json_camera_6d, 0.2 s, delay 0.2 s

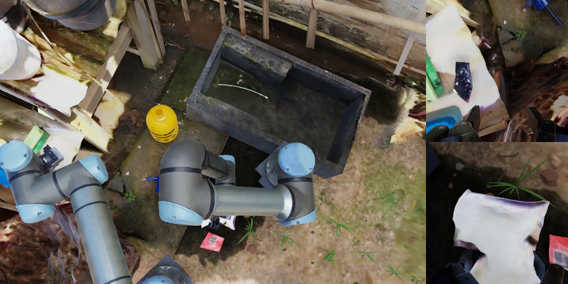R 39 314 1660, 32 28 90, -24 95 -21, 78. L -523 130 1191, -16 32 94, 68 72 -13, 64. Camera 1727, 0 -23 -97
{"right": {"position": [0.039, 0.314, 1.660], "rotation": [0.916, 0.148, -0.372, -0.238, 0.948, -0.209], "gripper": 0.078}, "left": {"position": [-0.523, 0.130, 1.191], "rotation": [0.713, -0.620, 0.328, 0.684, 0.718, -0.128], "gripper": 0.064}}

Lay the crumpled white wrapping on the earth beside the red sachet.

{"right": {"position": [0.047, 0.347, 1.721], "rotation": [0.937, 0.082, -0.340, -0.168, 0.958, -0.233], "gripper": 0.038}, "left": {"position": [-0.523, 0.130, 1.191], "rotation": [0.713, -0.620, 0.328, 0.684, 0.718, -0.129], "gripper": 0.064}}
